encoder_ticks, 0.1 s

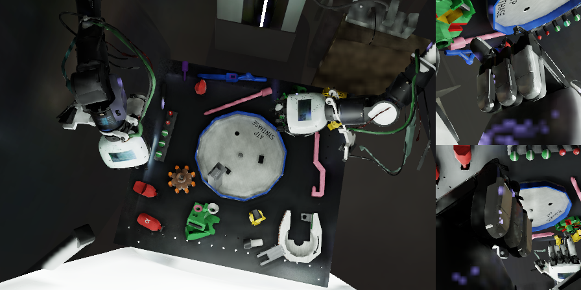R joints 7 -71 95 2 -65 -58, 465 -209 162, -66 23 -72, -75 -21 62, 95, tips 12 134 72, 15 11 81, 16 74 8, 35 72 0, 52 73 -14. L joints 38 -53 65 77 -48 0, 323 133 57, -58 -27 -77, 41 -91 1, 37, tips 33 -99 69, 30 -36 71, 21 -72 11, 36 -69 -3, 50 -67 -14. Camera 735 22 1182, -25 -5 -97, -22 98 0
2132,1240,3125,2067,1308,1389,95,12,134,72,15,11,81,16,74,8,35,72,0,52,73,-14,2483,1445,2789,2921,1499,2048,37,33,-99,69,30,-36,71,21,-72,11,36,-69,-3,50,-67,-14

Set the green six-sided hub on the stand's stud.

2132,1240,3125,2067,1308,1389,95,12,134,72,15,11,81,16,74,8,35,72,0,52,73,-14,2508,1434,2784,2899,1505,2075,35,33,-100,69,30,-35,71,21,-72,11,36,-69,-3,50,-67,-14
